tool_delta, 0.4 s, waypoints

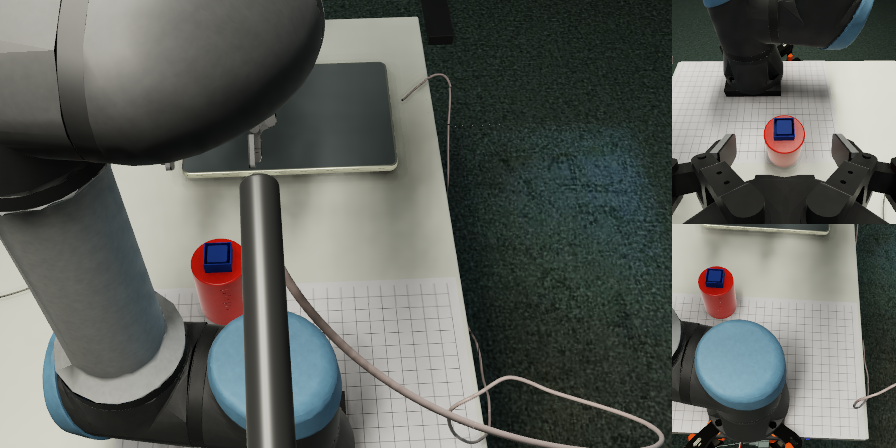R -139 715 600, 2 71 -70, -100 0 -4, 85. Camera 918, 0 81 59, 100 0 0

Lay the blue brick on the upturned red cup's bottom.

R502501489500501500501
